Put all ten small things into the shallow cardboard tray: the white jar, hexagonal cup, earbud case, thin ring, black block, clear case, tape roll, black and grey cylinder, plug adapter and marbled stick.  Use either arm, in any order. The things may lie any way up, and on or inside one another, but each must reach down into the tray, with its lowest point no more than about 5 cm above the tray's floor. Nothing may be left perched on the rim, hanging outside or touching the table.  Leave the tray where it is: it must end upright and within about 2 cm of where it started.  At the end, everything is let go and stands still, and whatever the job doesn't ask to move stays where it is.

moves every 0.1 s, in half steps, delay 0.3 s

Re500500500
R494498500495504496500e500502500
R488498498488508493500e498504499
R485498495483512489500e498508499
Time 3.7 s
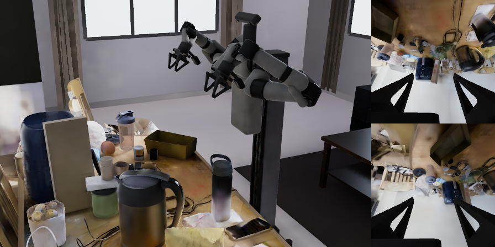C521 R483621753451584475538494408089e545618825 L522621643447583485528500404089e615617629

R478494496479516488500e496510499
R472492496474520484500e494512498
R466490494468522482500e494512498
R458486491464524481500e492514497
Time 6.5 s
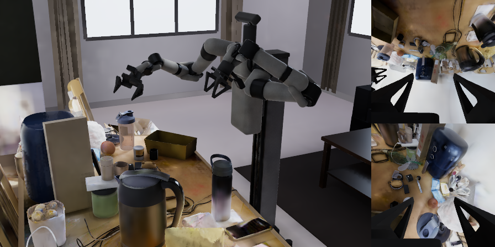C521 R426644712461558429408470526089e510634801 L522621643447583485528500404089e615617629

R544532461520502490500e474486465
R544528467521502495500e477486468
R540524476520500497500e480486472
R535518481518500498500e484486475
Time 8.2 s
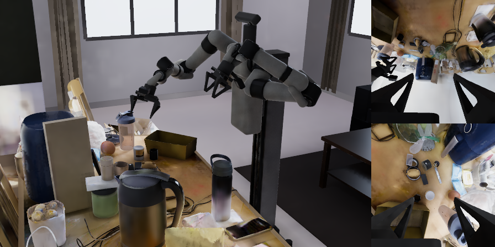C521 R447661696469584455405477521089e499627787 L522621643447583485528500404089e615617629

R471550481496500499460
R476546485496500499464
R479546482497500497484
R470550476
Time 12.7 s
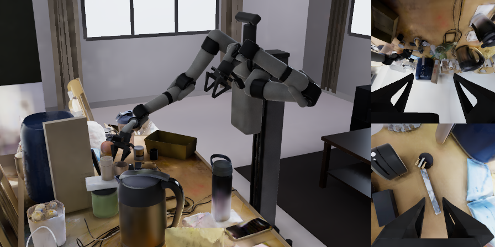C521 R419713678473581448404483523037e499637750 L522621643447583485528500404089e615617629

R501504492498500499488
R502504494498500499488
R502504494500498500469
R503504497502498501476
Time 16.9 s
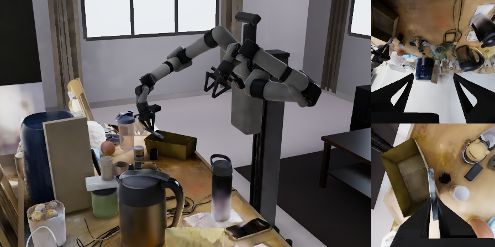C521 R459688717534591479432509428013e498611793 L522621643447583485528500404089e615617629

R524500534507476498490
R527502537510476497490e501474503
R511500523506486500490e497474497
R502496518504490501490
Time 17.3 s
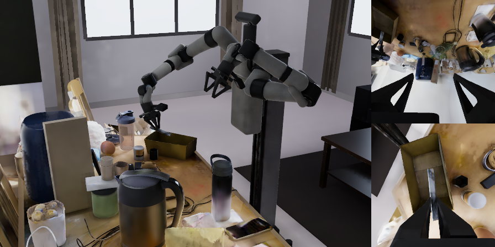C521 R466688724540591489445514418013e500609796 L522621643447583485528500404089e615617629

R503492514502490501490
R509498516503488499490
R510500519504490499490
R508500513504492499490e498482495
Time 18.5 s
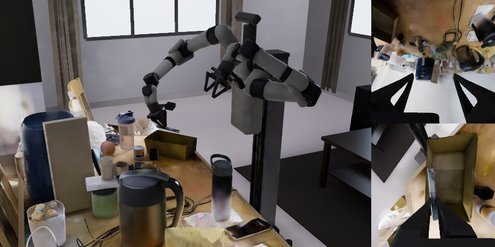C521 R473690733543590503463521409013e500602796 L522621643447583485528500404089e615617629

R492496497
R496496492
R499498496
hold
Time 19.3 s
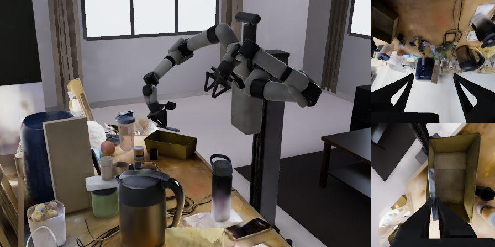C521 R473689733543590505465522409013e500601796 L522621643447583485528500404089e615617629

hold
hold
R505530498
R510558497
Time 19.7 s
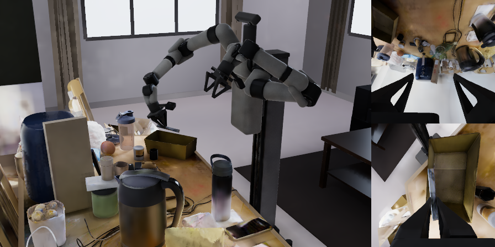C521 R473689733543590505465522409013e500601795 L522621643447583485528500404089e615617629

R513556498
R512550502
R500544500
R497542501
R500534500
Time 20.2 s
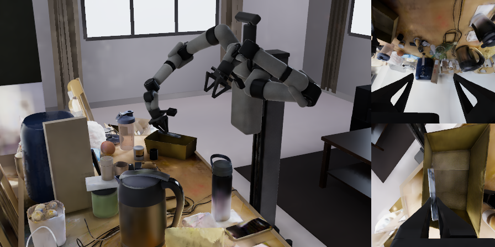C521 R475698733544590504464521409013e499606794 L522621643447583485528500404089e615617629

R496526499
R494522500
R496518501e496504488
R496514499e497502490
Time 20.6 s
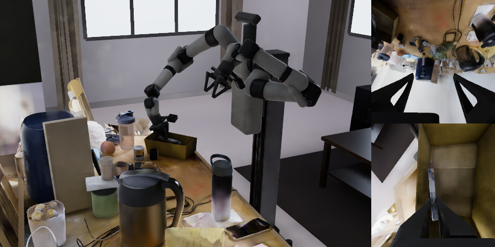C521 R476705733544590505465522409013e498610791 L522621643447583485528500404089e615617629

R498510499
R498510499
R497514501
R497514503
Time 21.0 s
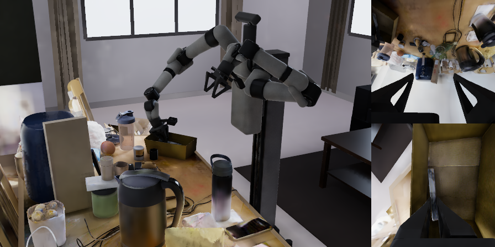C521 R475709733544590504464522409013e498612790 L522621643447583485528500404089e615617629

R496510501
R494504500501500503514
R494502500501500503509
R496500501501500503507
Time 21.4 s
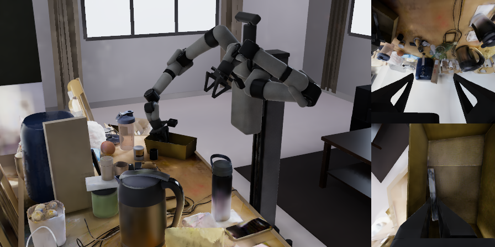C521 R476711733544590505465522409013e498613789 L522621643447583485528500404089e615617629

R496500501
R495502502
R497500503
hold
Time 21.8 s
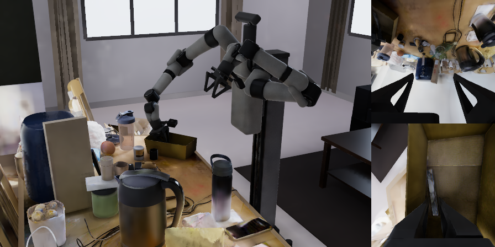C521 R476711733544590505465522409021e498613789 L522621643447583485528500404089e615617629

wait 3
R500488500
R500476500
R499456504
R498440506499500502500
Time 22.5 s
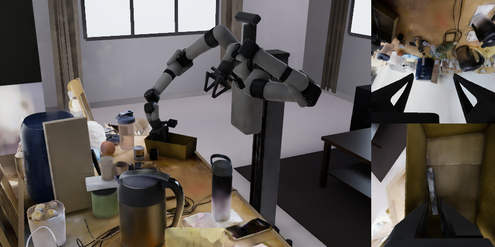C521 R475711732543590505465522409021e498613789 L522621643447583485528500404089e615617629

R494422528499500508500
R491412548499500515500
R482414574500500519500
R481422589500500519500
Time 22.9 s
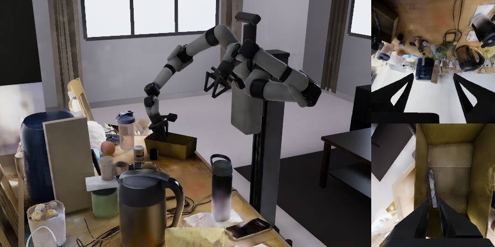C521 R475701732540591504465519408021e499606793 L522621643447583485528500404089e615617629

R486444586500500517500
R487458576499500515500
R489466571500500513500
R496478545500500506500
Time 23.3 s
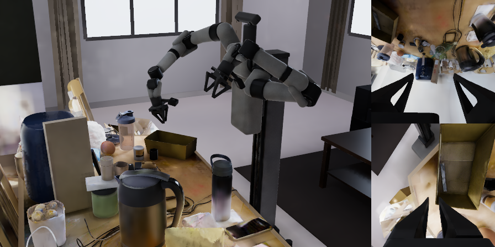C521 R471685745528596503463513408021e506591803 L522621643447583485528500404089e615617629

R496480547500500506500
R495476556498498510500
R491470573500500513500
R492482552502500507500
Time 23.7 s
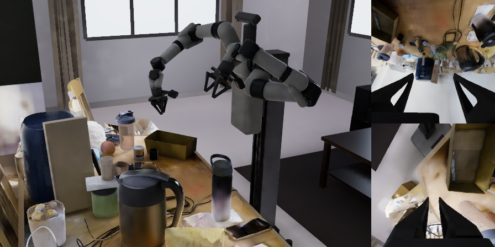C521 R469679757520598502462509408021e514583809 L522621643447583485528500404089e615617629

R496484547500500506500
R494480553498498510500
R491476571500500511500
R496484552502500507500
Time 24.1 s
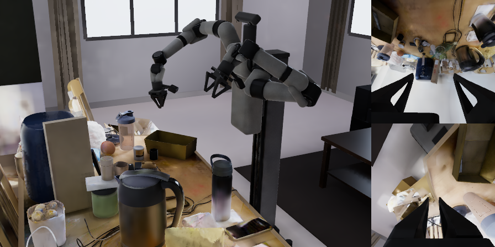C521 R467674767513599501462506408021e520578813 L522621643447583485528500404089e615617629

R496488539500500506500
R496488535498500506500
R496488539501500504500
R496490535501500504500
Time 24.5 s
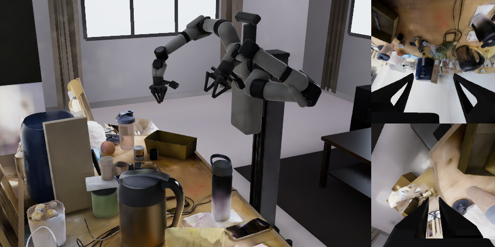C521 R465671777506600500463503407021e525574815 L522621643447583485528500404089e615617629

R497492525
R497494520501500503500
R496494518
R497492514499500504500
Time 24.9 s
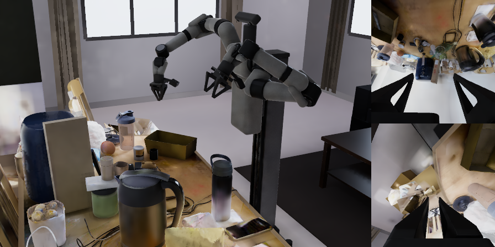C521 R465669783503600499464501407021e528573816 L522621643447583485528500404089e615617629

R500492513
R498492516
R497494514499500502500
R497496509
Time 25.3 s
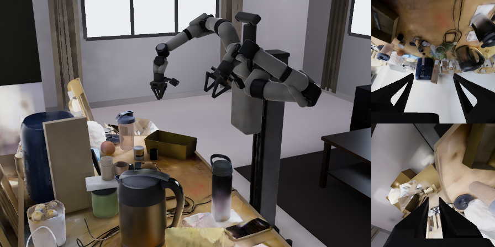C521 R464668785501600499464500407021e529572816 L522621643447583485528500404089e615617629

R500498506
R501498504
R501498504
R501498504
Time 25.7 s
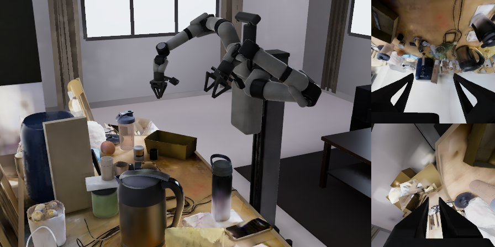C521 R464668787500600499464499407021e530571816 L522621643447583485528500404089e615617629

hold
hold
hold
hold
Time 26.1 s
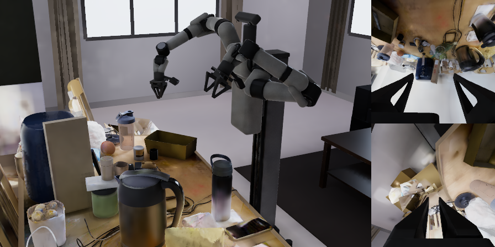C521 R464667787500600499464499407021e530571816 L522621643447583485528500404089e615617629

L499500497e500500500
L496498492502498501500e498502499
L493498483503496503500e498504499
L491494471503492503500e498506499
L488492462506490506500e496508499
L485490454508488507500e494510498
L485492448510488508500e494512498
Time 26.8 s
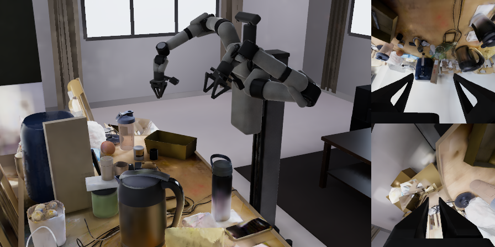C521 R464667787500600499464499407021e530571816 L521622642447584485529501404089e614617629

L482490443509488510500e491514497
L481494440511486510500e489516496
L478494437513486511500e487518495
L477498434515486512500e483518494
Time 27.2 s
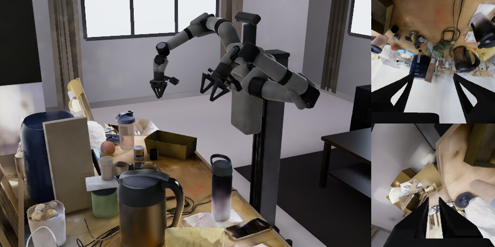C521 R464667787500600499464499407021e530571816 L518621632446583485537508407089e613619628

L477502434516488510500e481520493
L475508440516488510500e475520493
L470514442516490510500e473522492
L463518448518492509500e467522492
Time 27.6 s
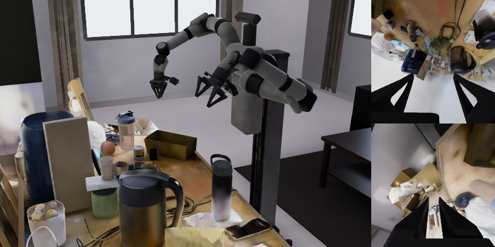C521 R464667787500600499464499407021e530571816 L513622620443581488545519413089e610622627

L459524455519494507500e460520492
L453526470517496506500e458520493
L447530481517500506500e453518494
L441534493518504504500e449514494
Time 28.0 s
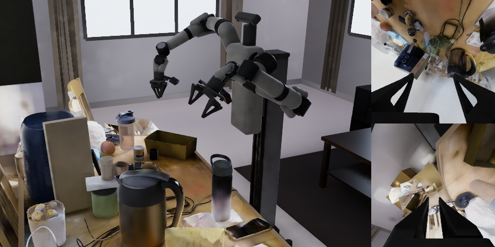C521 R464667787500600499464499407021e530571816 L507628609441580494550531419089e604626625

L436536507516506502500e444510495
L430536524515510499500e440508495
L427536537511514498500e436504496
L425534549510516497500e435500498
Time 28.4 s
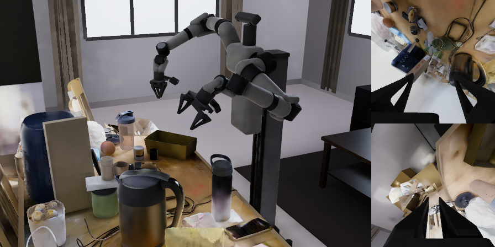C521 R464667787500600499464499407021e530571816 L496638606441580504550541424089e594630624

L424532564506520496500e434494500
L429530574502522494500e431490503
L434526582500526494500e432486505
L440524589498528493500e431480507
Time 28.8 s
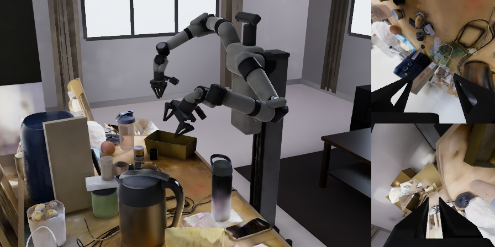C521 R464667787500600499464499407021e530571816 L482648614446583516545544423089e581630623

L448524592492528493500e435476508
L455522590490528492500e438474512
L464522587488530491500e438470514
L473522582484530492500e441468515
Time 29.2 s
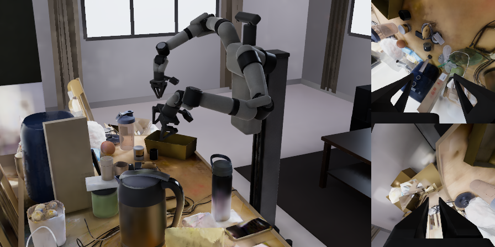C521 R464667787500600499464499407021e530571816 L470656632456587524533540415089e568627624

L480520578482528491500e448466515
L486518567482528491500e452466516
L490518556481526493500e455466518
L496516547481524495500e462468516
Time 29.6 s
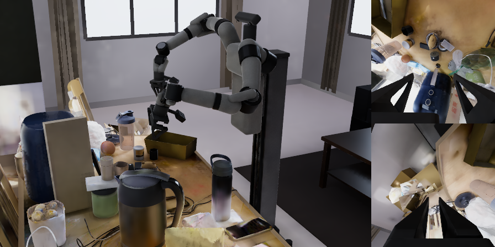C521 R464667787500600499464499407021e530571816 L464663649468592522518529406089e557621627

L501516539481522495500e467470516
L501514528481520495500e469472516
L501512522483518494500e473474516
L501510520487514495500e477478515
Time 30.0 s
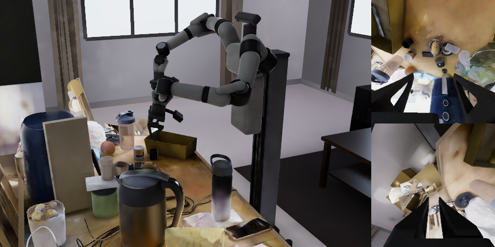C521 R464667787500600499464499407021e530571816 L463669660477596513502514401089e549615630

L502506513488512498500e483484511
L501504509490508498500e488488509
L500502506494504498500e492492505
Le495496502
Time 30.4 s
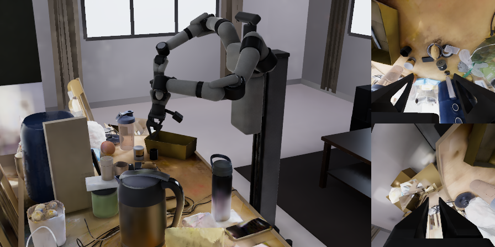C521 R464667787500600499464499407021e530571816 L464672664482598504491502400089e544610632

hold
hold
hold
hold
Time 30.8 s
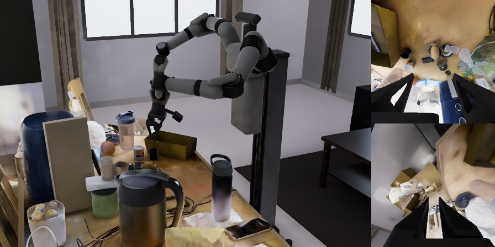C521 R464667787500600499464499407021e530571816 L464672665482598502489500401089e543609633

hold
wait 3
L494530498501502498460
L487560495499502496460
L492550504504498495475
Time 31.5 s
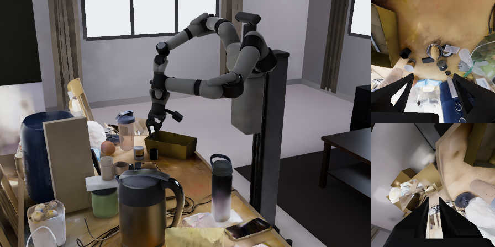C521 R464667787500600499464499407021e530571816 L464672665483598501489499401089e543610634

L496550511506500494500e485518518
L486552503504500495500e479516524
L487556502
L493534512503500497500
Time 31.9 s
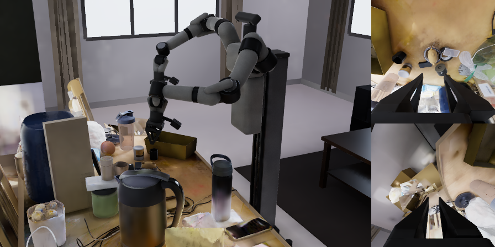C521 R464667787500600499464499407021e530571816 L463681663486599500488498401047e540616637

L497530509504500495500e486500514
L490528503e484492515
L489524502
L487516506
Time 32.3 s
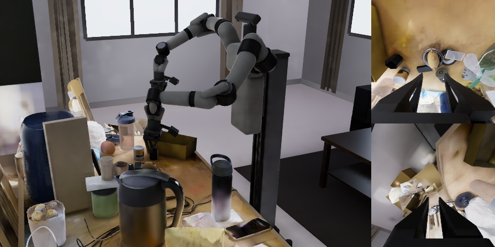C521 R464667787500600499464499407021e530571816 L461690663489599499488498401048e537619641

L492516505504500499500
L495518507e487488512
L496514505e488482509
L491506501
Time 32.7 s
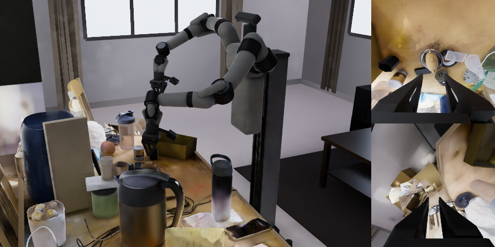C521 R464667787500600499464499407021e530571816 L459695662490599498487497401048e534618644

L486502503501498503500
L492508505
L492508505
L494504504e494488506
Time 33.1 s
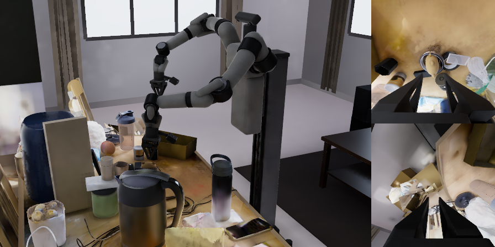C521 R464667787500600499464499407021e530571816 L460698662491600499487498401048e533617645

L496502505e494488504
L496496505
L492494505
L494496504
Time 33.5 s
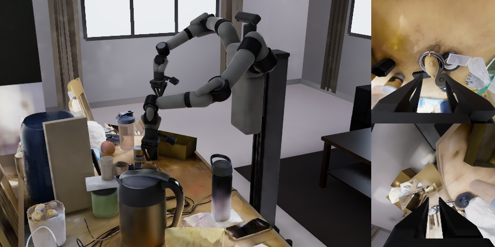C521 R464667787500600499464499407021e530571816 L459700662491600498487497401048e532616647

L497498503
hold
hold
hold
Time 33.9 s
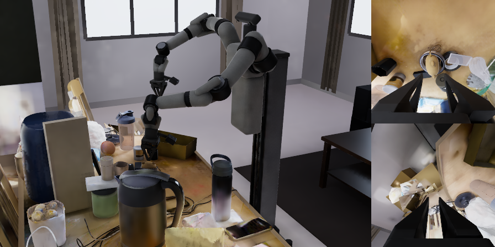C521 R464667787500600499464499407021e530571816 L459699663491600499487498401048e532615647

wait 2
L497524501
L493548502
L497556501
L503550510
L500534506
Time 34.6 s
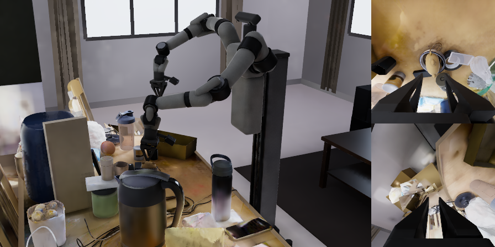C521 R464667787500600499464499407021e530571816 L457701662490599500488499401048e531616648

L501524504e486496522
L501518503e487490519
L502510501
L497502503500500500460
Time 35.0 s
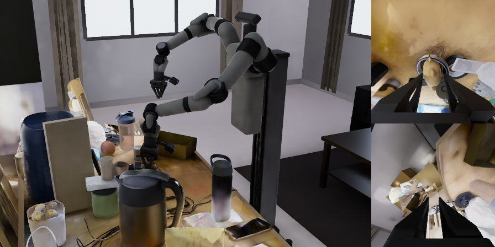C521 R464667787500600499464499407021e530571816 L457710663490600500488499401048e529619652

L499502502498500499460
L501502498498502499462
L503504499498502499462
L501502498496502499462
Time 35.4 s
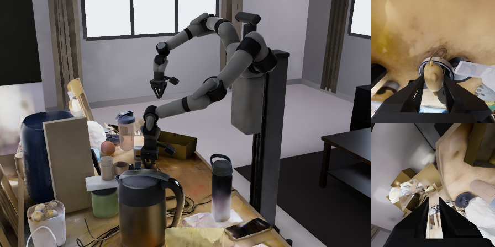C521 R464667787500600499464499407021e530571816 L457712664491600501489500401039e528618654

L501490498
L500480500
L502462501
L506450496
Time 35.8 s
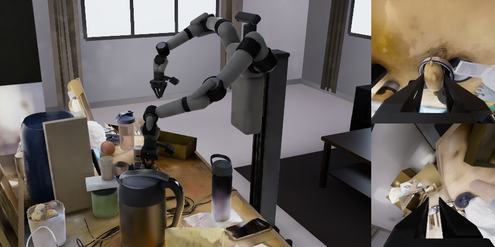C521 R464667787500600499464499407021e530571816 L457712664491600501489500401039e528618654

L511438498
L515430505
L510454502
L505484491
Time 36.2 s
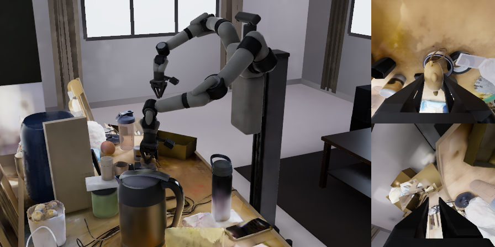C521 R464667787500600499464499407021e530571816 L457704667490600502488500401039e529615651

L509502486
L511506487
L510506489
L510506491
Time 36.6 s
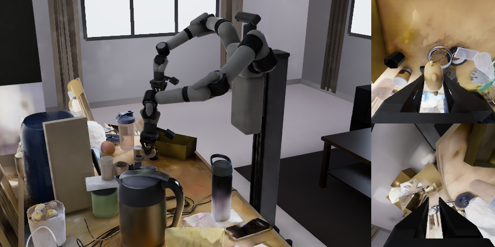C521 R464667787500600499464499407021e530571816 L457695668489599501488500401039e530611648

L506504494
L505502498
hold
hold
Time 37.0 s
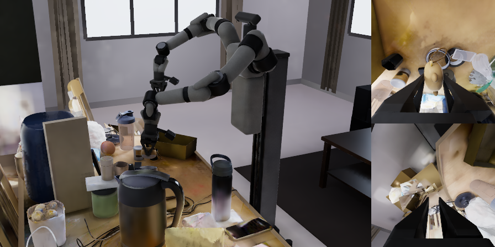C521 R464667787500600499464499407021e530571816 L458696667490600500488499401039e530611647

hold
hold
hold
hold
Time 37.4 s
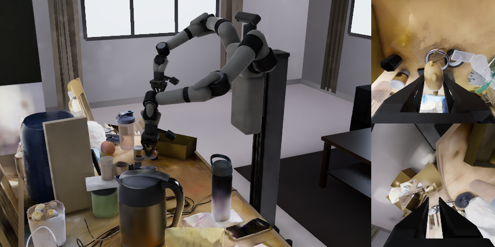C521 R464667787500600499464499407021e530571816 L458696667491600500488499401039e531610647

hold
L500472511502484501490
L501444522504468501490
L492438535502464505490
L490446545500464506490
L496472535499478504490
L497484537501478503490
L494486547501466504490
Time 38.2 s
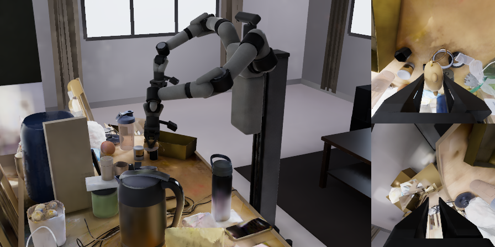C521 R464667787500600499464499407021e530571816 L460688674491600501509502400039e533606643

L499488544501478503490
L498492548501480503490
L494494557501468503490
L500496553503480503490
